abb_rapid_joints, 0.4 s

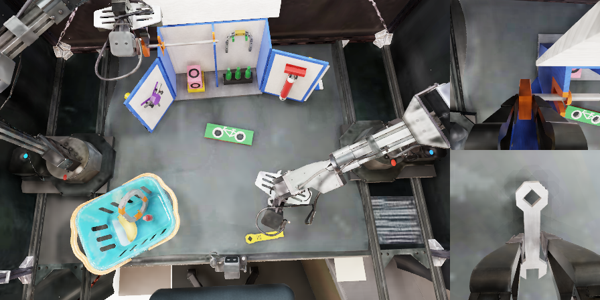R joints 20 10 29 -1 52 -44, -110 -147 31, 1 -2 -100, 43 90 -2, 14. L joints 49 1 -3 0 92 134, 274 217 239, -1 0 -100, 4 -100 0, 14. Camera -182 14 814, 25 -1 -97, -5 -100 -1
T_ROB_R: MoveAbsJ [20.0,9.8,28.9,-1.0,52.0,-44.3], vmax, fine, tool0;
T_ROB_R: g_MoveTo 14.0;
T_ROB_L: MoveAbsJ [48.9,1.1,-3.1,0.0,91.9,133.7], vmax, fine, tool0;
T_ROB_L: g_MoveTo 13.6;

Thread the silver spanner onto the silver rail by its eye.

T_ROB_R: MoveAbsJ [18.3,-0.3,31.5,1.0,48.1,-42.2], vmax, fine, tool0;
T_ROB_R: g_MoveTo 0.0;
T_ROB_L: MoveAbsJ [48.5,-0.2,-10.4,-0.4,97.4,133.6], vmax, fine, tool0;
T_ROB_L: g_MoveTo 0.0;
